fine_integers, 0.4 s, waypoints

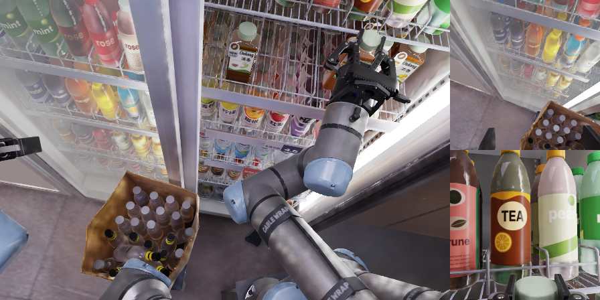R 466 -427 238, 83 -53 15, -54 -84 -2, 41. L 379 278 139, 49 -1 -87, 1 -100 1, 88. Camera 85 -12 695, 38 -16 -91, -19 -98 9
46588,-42688,23762,17410,-5262,20306,4088,37907,27821,13918,30314,247,7845,8756

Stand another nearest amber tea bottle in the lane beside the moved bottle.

52863,-27666,22637,17389,-5308,20325,129,37907,27822,13921,30314,247,7845,8760
